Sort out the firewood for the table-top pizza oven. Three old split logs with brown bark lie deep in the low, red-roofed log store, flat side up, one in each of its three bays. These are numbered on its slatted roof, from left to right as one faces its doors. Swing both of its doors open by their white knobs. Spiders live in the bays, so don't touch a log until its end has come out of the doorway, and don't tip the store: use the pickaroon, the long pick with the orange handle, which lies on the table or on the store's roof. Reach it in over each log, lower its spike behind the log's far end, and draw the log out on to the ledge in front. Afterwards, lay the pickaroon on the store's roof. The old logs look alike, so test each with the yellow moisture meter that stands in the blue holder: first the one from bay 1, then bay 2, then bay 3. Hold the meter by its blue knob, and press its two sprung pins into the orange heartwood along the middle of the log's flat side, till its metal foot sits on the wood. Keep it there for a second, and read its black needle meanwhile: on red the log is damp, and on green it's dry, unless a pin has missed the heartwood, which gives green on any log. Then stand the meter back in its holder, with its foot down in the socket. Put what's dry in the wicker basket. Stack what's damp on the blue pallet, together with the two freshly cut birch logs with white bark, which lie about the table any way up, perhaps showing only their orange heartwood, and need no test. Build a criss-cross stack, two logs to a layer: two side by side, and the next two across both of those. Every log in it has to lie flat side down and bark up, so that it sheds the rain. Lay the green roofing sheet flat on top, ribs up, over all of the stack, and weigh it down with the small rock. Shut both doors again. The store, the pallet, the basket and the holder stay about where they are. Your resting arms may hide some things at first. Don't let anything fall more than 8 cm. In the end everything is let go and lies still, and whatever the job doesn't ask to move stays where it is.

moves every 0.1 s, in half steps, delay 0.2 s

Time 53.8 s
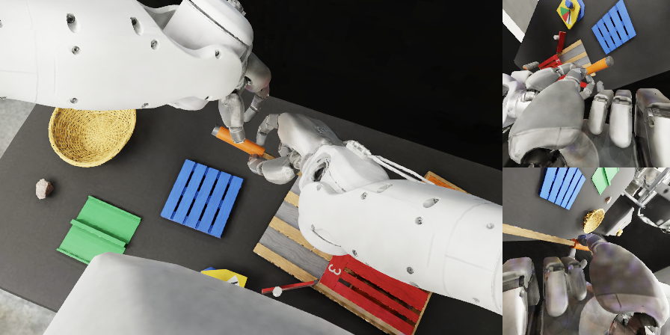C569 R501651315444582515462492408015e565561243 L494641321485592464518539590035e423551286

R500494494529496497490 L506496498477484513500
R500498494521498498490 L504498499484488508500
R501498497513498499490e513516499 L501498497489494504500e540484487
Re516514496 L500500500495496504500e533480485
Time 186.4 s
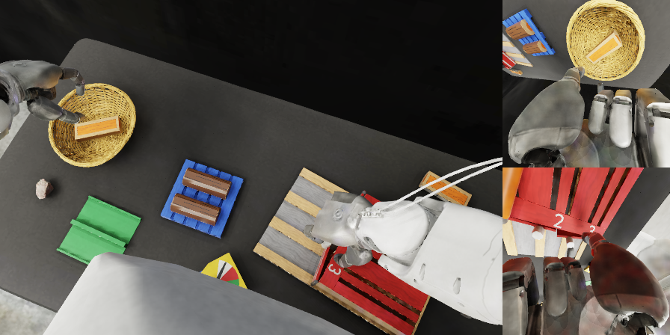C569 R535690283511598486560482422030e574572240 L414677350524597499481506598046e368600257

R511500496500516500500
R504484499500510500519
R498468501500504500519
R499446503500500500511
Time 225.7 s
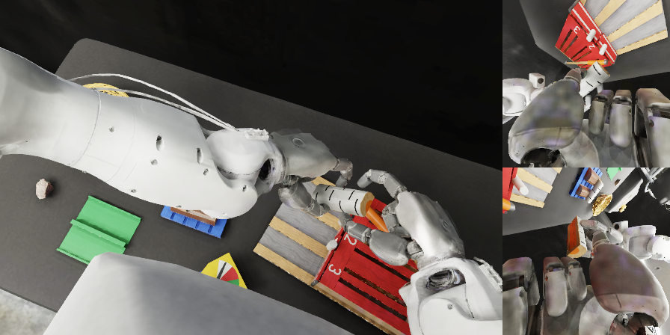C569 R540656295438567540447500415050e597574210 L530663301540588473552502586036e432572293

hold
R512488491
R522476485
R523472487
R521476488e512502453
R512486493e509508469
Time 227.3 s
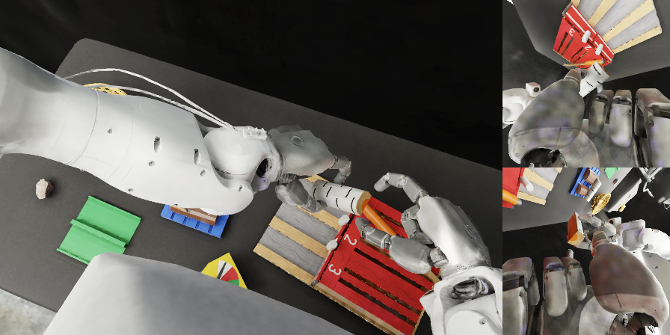C569 R544651292438567540447500415050e599573201 L529664304539590479558494581036e431573293

L475516525532530500490e496502500
L468520523533536502490e496502500
L460524519534540506490e494502500
L453530518535542508490e494502500
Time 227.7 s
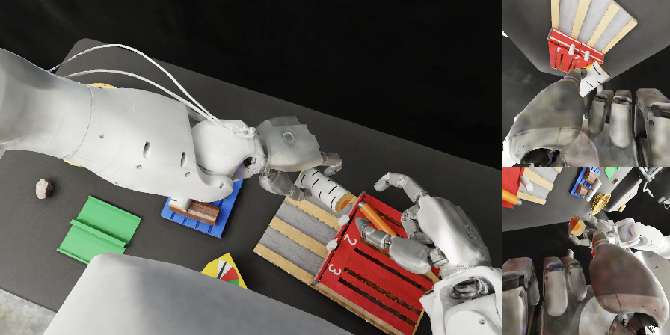C569 R544651292438567540447500415050e599573201 L523668310535593493575476562036e430573293

L446534514532546511490e494502500
L440536510531548514490e494502500
L433540509530548516490e494502500
L426542509527546520490e494502500
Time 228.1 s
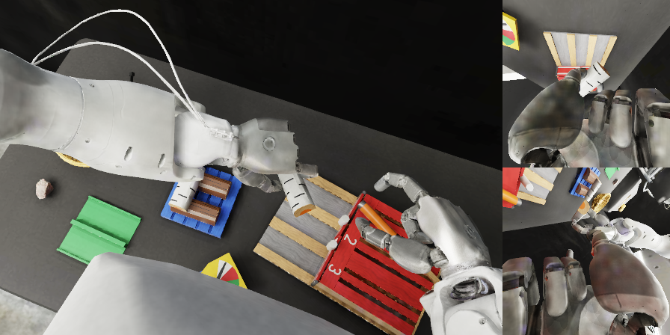C569 R544651292438567540447500415050e599573201 L513674313528596505591472530036e429573293

L424540508521544522490e496502500
L422536508519542521490e496502500
L424534510516538520490e496502500
L433528509513534518490e496502500
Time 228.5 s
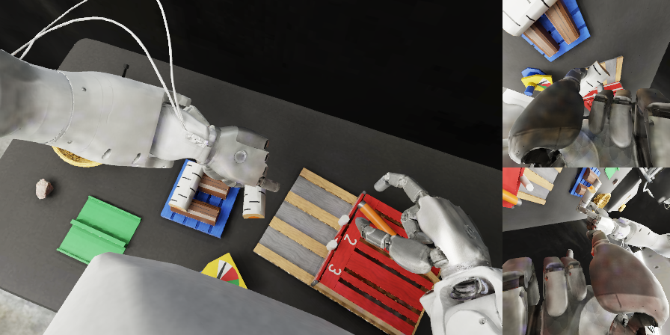C569 R544651292438567540447500415050e599573201 L495684315516597517598486488036e428574293

L443522507510528515490e497500499
L457514506507518512490e498500501
L474508504503510507490e498500501
L490502502e500500500
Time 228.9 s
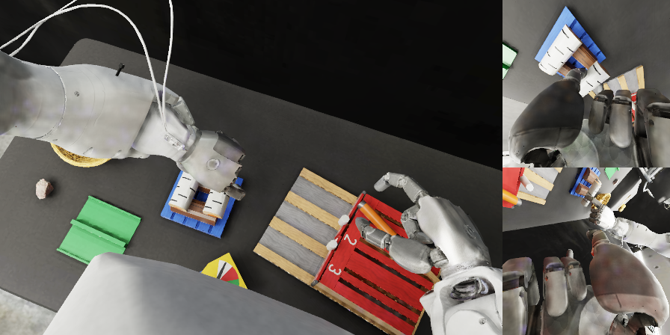C569 R544651292438567540447500415050e599573201 L483689316509597522594499467036e427574293

hold
hold
hold
hold
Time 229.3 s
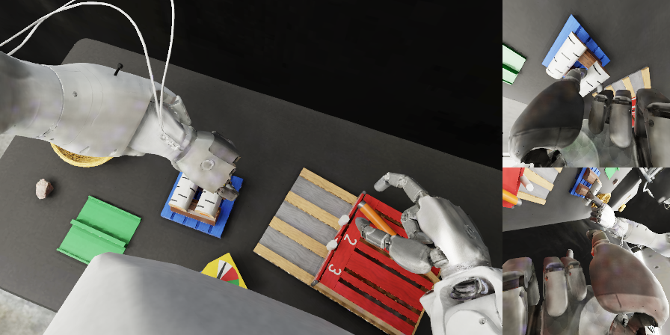C569 R544651292438567540447500415050e599573201 L481689317508597522594500466036e427575293

L498512501
L498522501
L499522498503500501490
L502520499
L500518500
L500518500
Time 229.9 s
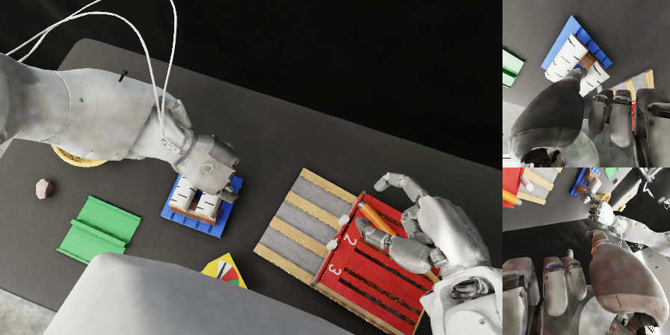C569 R544651292438567540447500416050e599573201 L481693317507597523594501466036e428577294

L502514499
L501510497
L502506499
hold
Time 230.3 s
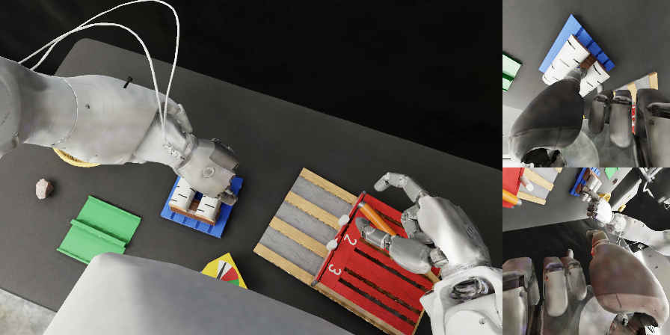C569 R544651292438567540447500416050e599573201 L481696317507597523594502466036e429579294

L503500501499500498516
L503498501499500498516
L500500500500500500508
hold
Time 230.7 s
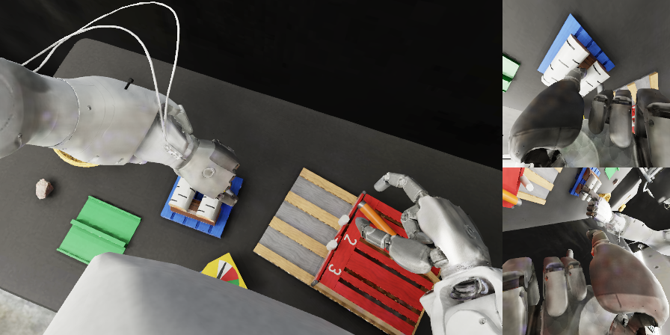C569 R544651292438567540447500416050e599573201 L481697317508597523594501465044e429580294

hold
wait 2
L500482500
L500466500
L499442503
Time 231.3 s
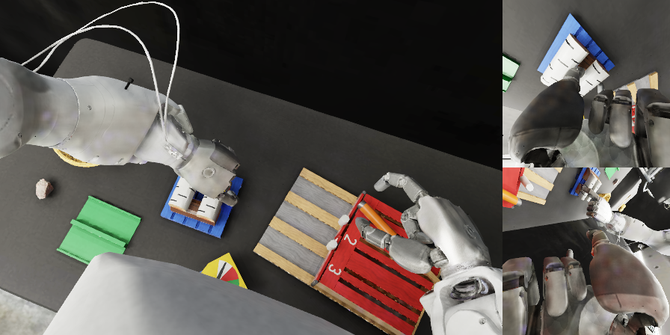C569 R544651292438567540447500416050e599573201 L481696317508597523594501465045e429579294

L498426501
L501426504
L501432504
L499452503
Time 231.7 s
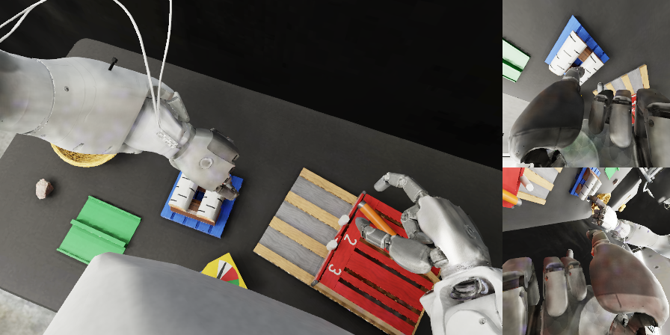C569 R544651292438567540447500416050e599573201 L481682316508597523594501465045e425569292

L499468503
L497486499
L500496500
hold
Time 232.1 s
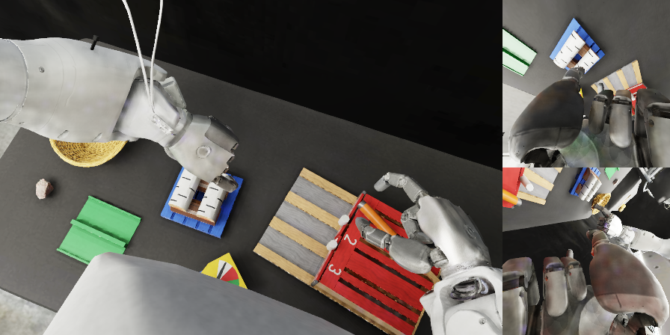C569 R544651292438567540447500416050e599573201 L481674317508597523594501466045e423562291

hold
L491504499497494499500e491502499
L468514500493474494500e465508498
L438528500489450487500e434518495
L409540498485432484500e410526487
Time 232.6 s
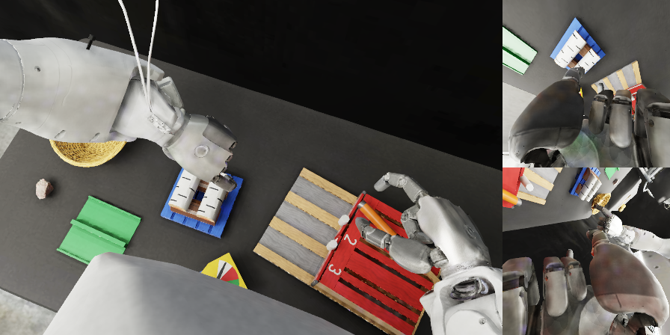C569 R544651292438567540447500416050e599573201 L478675317508597522596498474045e418564290

L385550490482416486500e393534477
L367558478480406488500e381538464
L359562462482404492500e383540451
L356562442481404496500e388540438
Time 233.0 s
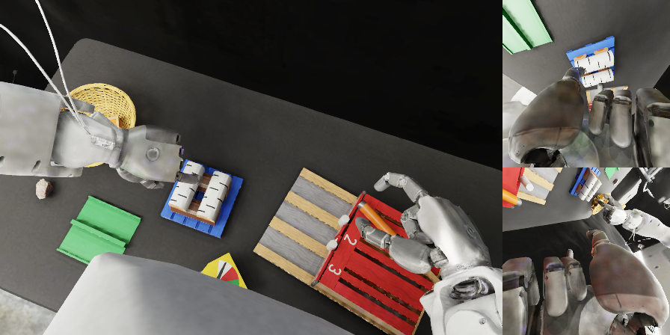C569 R544651292438567540447500416050e599573201 L455686314507599514593488534045e399570285

L365556427481410501500e403536432
L387548423484424502500e422530436
L417534435488444502500e446522448
L451520457493466503500e468512467
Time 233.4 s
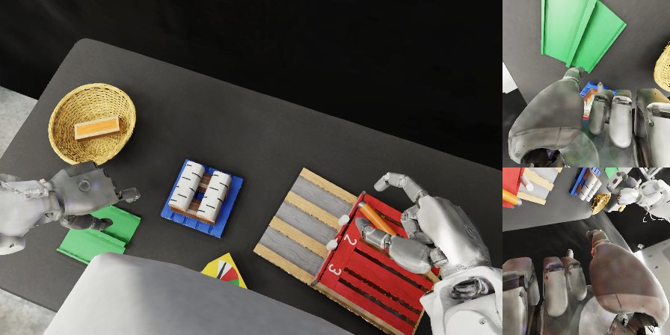C569 R544651292438567540447500416050e599573201 L427698300502600504552496585045e379576274

L484506485496488501500e489504487
hold
hold
hold
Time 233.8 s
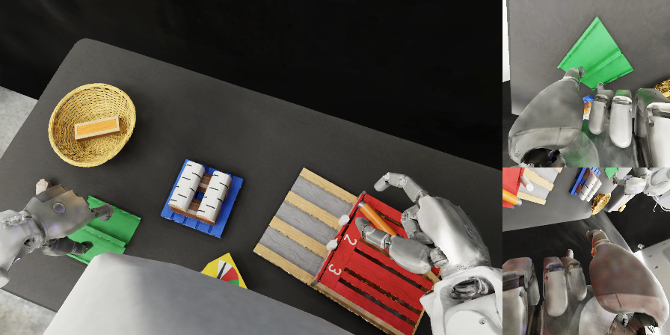C569 R544651292438567540447500416050e599573201 L421700295500600500540500592045e374579268

hold
L500500500500500500471
L500500500500500500471
L500500500500500500488
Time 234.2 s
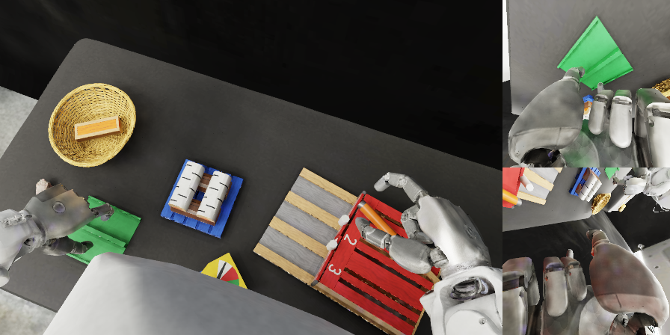C569 R544651292438567540447500416050e599573201 L421700295500600500540500592031e374579268

hold
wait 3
L502510499
L504520499
L503520497
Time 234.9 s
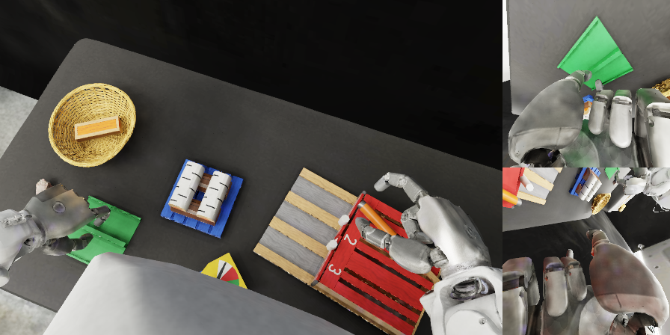C569 R544651292438567540447500416050e599573201 L421701295500600500540500592017e374580269

L501518497e501518502
L500516500e497518499
L499518496
L502512499
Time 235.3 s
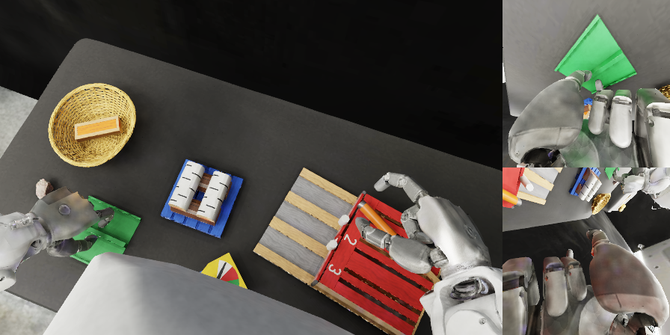C569 R544651292438567540447500416050e599573201 L421705295500600500539500592017e376582271

L500510500
L500504500
Le493504492
L501502502502498499483e493506492
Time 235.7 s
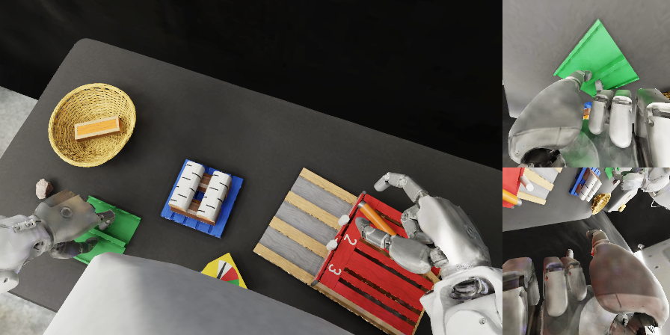C569 R544651292438567540447500416050e599573201 L421707294500600500540500592017e377584272

L500506500500498500483
L500504500
L500500500
L499482498
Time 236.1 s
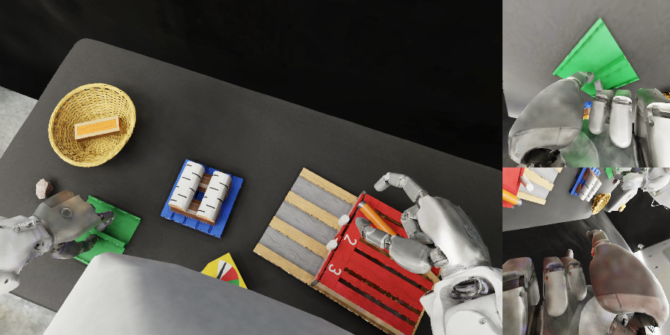C569 R544651292438567540447500416050e599573201 L422707295500600500539499592007e376585271

L500500500
L500500500
L500496496
hold
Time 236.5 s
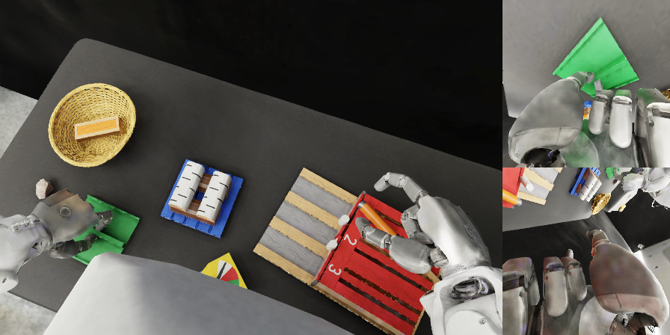C569 R544651292438567540447500416050e599573201 L421706294500600500539500592007e375584270

hold
hold
L500478500
L500458500
L501440504
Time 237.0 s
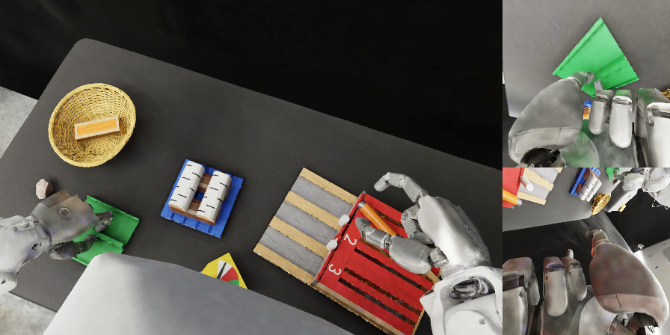C569 R544651292438567540447500416050e599573201 L421704294500600500539500592007e371584264

L502428506
L504442509
L494466502e476532410
L499484498
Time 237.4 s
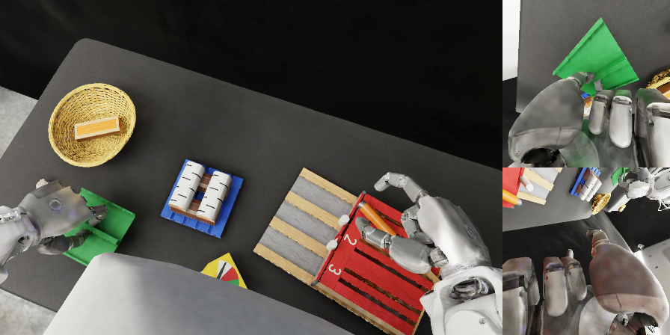C569 R544651292438567540447500416050e599573201 L421692294500600500539500592007e360586244

L500496500
hold
hold
hold
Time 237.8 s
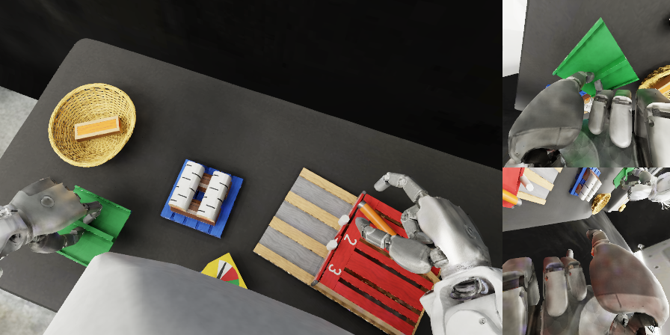C569 R544651292438567540447500416050e599573201 L421690294500600500539500592007e358589236

hold
L503500501e500498504
L510498505499502498497e502494516
L521494509498504494497e507488534
L532492511495504493497e512482549
L541492512495506493497e519476566
L549492516495506493497e527470577
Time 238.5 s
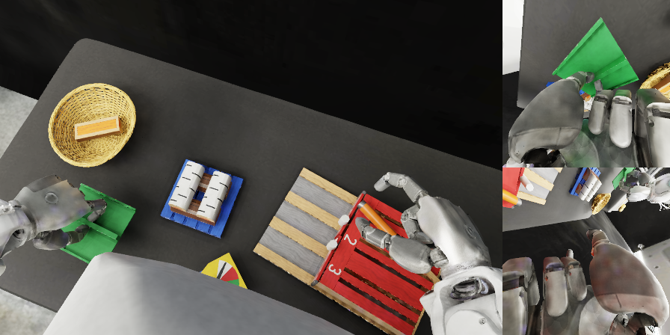C569 R544651292438567540447500416050e599573201 L425689295503600498540501591007e360586243

L553494514493506494497e537468585
L556494513492504495497e548462591
L559486527494504496497e560458590
L561492520493504498497e573458590
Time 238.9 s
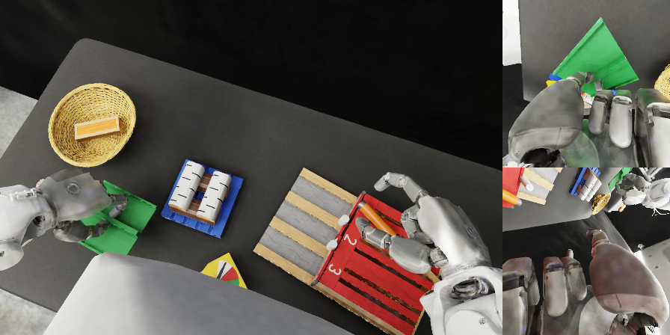C569 R544651292438567540447500416050e599573201 L435688298508599493543503590007e366581257

L561492520496500500497e584458586
L559494520496498501497e595458579
L557496521e604460571
L555498522500498504497e611462560
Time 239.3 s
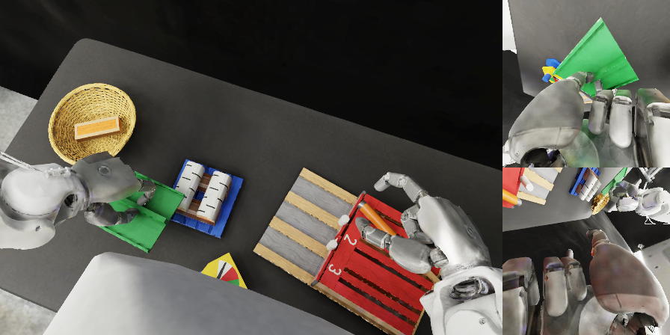C569 R544651292438567540447500416050e599573201 L449685303510599488543507590007e385571277

L553500520503494507497e615466548
L548500520505494509497e614470536
L546498521507496508497e612474524
L545498521509496507497e608478514
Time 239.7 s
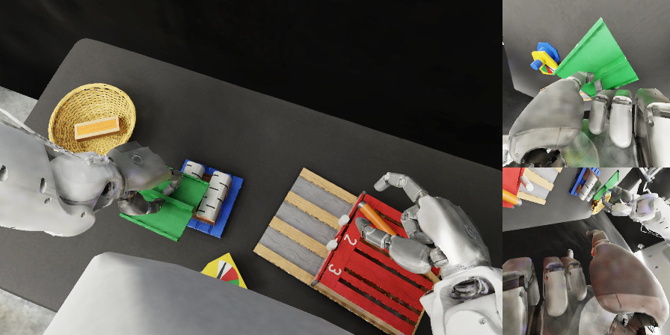C569 R544651292438567540447500416050e599573201 L461685308506599489538507592007e408564288

L539498519509494507497e601484506
L534496517510494505497e589488498
L531496514510498505497e577490494
L524498512508498505497e562494494
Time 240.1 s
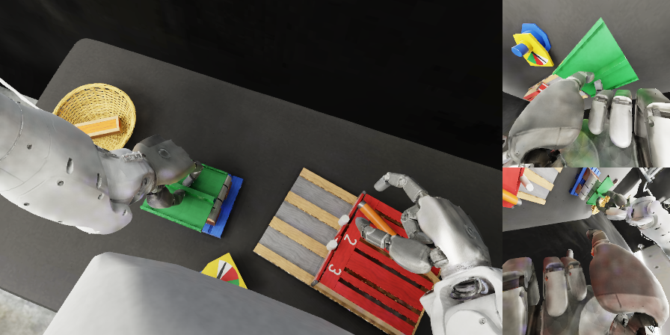C569 R544651292438567540447500416050e599573201 L468685311503600495534503594007e427560290

L516498509507498502497e545496494
L510498505e526498496
L503500503e510500498
L501500502
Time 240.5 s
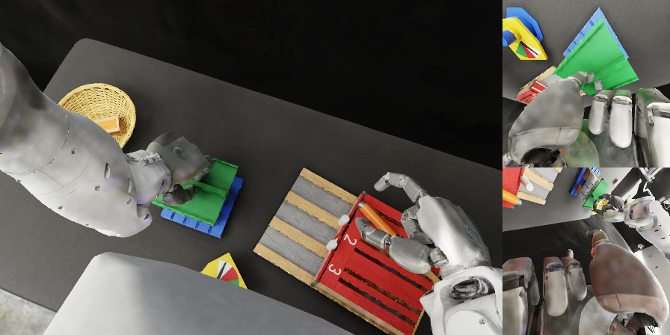C569 R544651292438567540447500416050e599573201 L473684314501600501532499595007e439559289

hold
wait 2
L500510500
L499520498502498499497
L499522498
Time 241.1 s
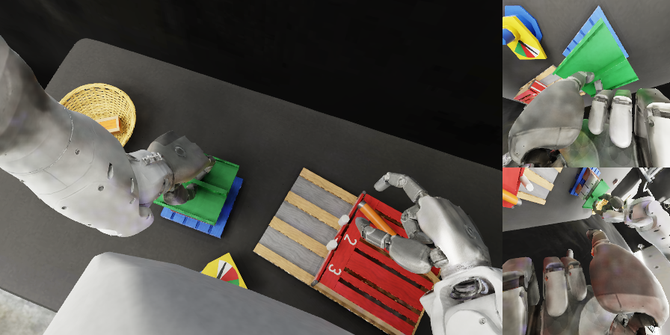C569 R544651292438567540447500416050e599573201 L473685314501600501532499595007e440560289

L500520500
L500518500
L500516500
L500512500
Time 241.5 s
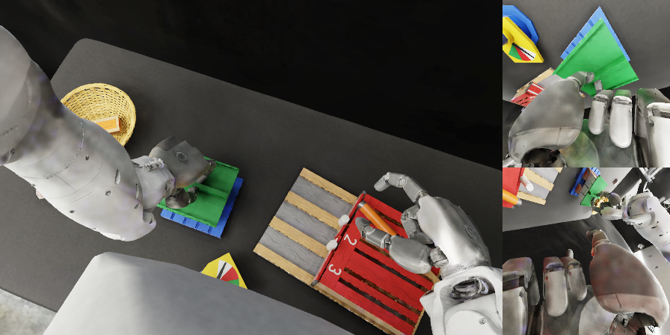C569 R544651292438567540447500416050e599573201 L473689314501600502532498595007e441564290

L500510500
L500506500
hold
L502500499502500499514
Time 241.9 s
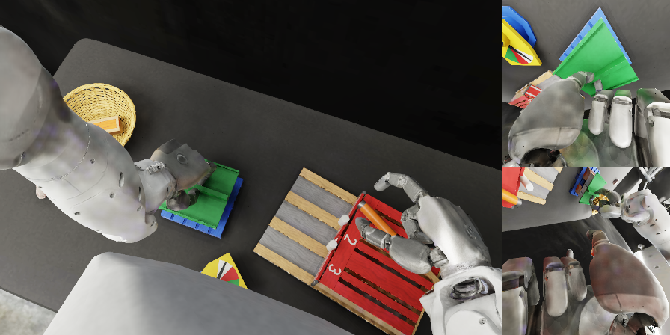C569 R544651292438567540447500416050e599573201 L473691314501600502532498595007e442566291

L500500500502500499514
L500500500500500500508
hold
hold
